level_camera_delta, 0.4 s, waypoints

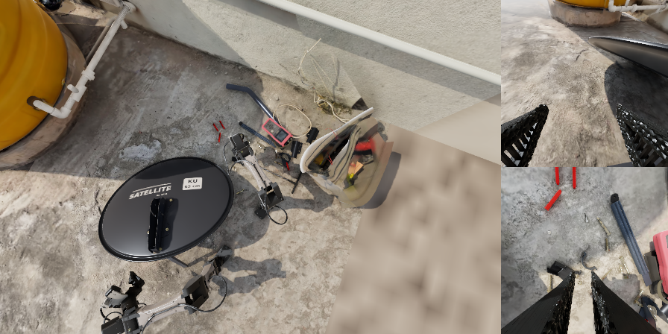R -60 1173 315, -12 92 37, 87 -9 49, 25. L -583 1004 -364, -59 55 59, 69 -4 72, 94. Camera 1301, 0 99 17, 100 0 0

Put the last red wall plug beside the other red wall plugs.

R608536383509511490501 L500500500500500500500
